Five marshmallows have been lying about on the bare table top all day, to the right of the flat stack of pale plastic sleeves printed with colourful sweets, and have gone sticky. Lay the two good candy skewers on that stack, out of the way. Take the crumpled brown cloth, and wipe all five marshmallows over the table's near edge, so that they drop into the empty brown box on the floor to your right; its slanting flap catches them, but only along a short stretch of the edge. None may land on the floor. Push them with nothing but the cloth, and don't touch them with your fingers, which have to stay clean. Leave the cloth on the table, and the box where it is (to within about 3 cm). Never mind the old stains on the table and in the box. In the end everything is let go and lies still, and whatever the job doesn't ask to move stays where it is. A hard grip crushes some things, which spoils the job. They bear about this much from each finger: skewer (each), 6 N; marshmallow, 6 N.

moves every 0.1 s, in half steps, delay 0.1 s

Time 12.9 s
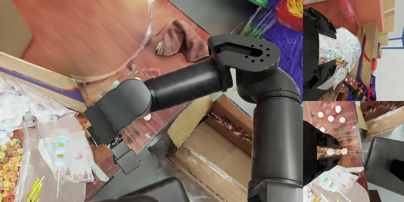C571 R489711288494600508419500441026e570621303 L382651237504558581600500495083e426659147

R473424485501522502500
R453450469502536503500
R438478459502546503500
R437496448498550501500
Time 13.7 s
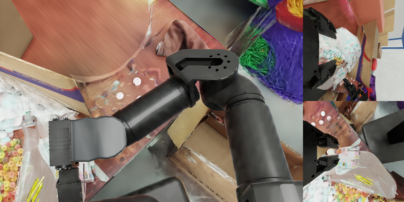C571 R471704276499599511400500495026e551630300 L382651237504558581600500495083e426659147

R489540488e478506494
R497530499e489494501
R497516502
R495504503
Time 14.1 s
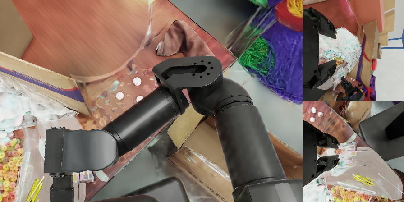C571 R470710275500599511400500497026e547632298 L382651237504558581600500495083e426659147

R496500500
R496498500
R496498500
R496498500
hold
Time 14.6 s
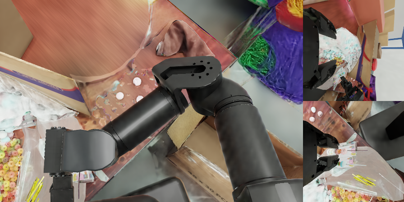C571 R470711275500599511400500497026e547632298 L382651237504558581600500495083e426659147

hold
hold
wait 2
R500500500498500501514
R500500500498500501513
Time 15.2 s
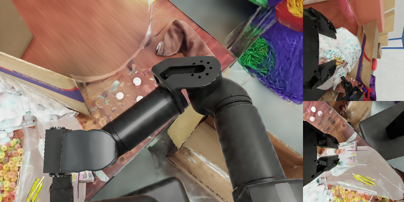C571 R469710274499599511400500497029e547632298 L382651237504558581600500495083e426659147

R501500502500500500510
hold
hold
hold
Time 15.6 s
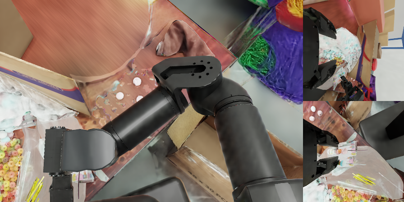C571 R469710275499599511400499497038e547631299 L382651237504558581600500495083e426659147

hold
R503470501
R504440500
R528414509500496500500
R558406518498490501500
R590428530498484501507e606430525
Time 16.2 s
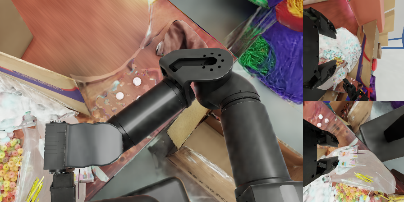C571 R476696276500600510400501494038e556624301 L382651237504558581600500495083e426659147

R608452533498482501507e631432514
R617468549500482500510
R614476556498480501507
R602484576497480499507
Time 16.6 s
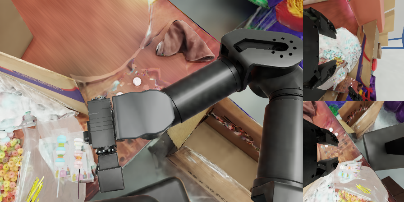C571 R500689286499600508402501480048e581613301 L382651237504558581600500495083e426659147

R590488592497480499505
R580492606500484500506
R575498614499484498500
R573500615497484499505
